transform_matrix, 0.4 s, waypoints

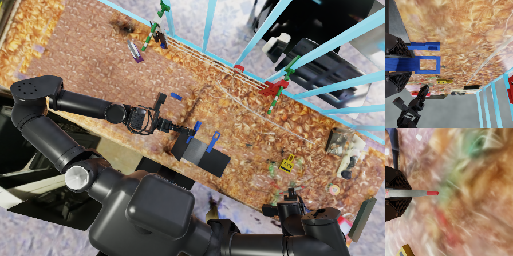R 266 -603 22, 36 -34 -87, 69 73 0, 11. L 262 16 124, 22 -89 -40, 2 -41 91, 22. Camera 295 32 996, -1 -1 -100, 52 -86 0
right matrix: -0.629 0.687 0.365 0.266 0.596 0.727 -0.342 -0.603 -0.500 0.002 -0.866 0.022; gripper: 0.011
left matrix: 0.975 0.022 0.222 0.262 0.211 -0.407 -0.889 0.016 0.071 0.913 -0.401 0.124; gripper: 0.022

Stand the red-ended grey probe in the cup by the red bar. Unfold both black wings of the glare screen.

right matrix: -0.629 0.687 0.365 0.266 0.596 0.727 -0.341 -0.603 -0.500 0.002 -0.866 0.022; gripper: 0.000
left matrix: 0.973 0.017 0.230 0.264 0.220 -0.367 -0.904 0.023 0.069 0.930 -0.361 0.125; gripper: 0.015
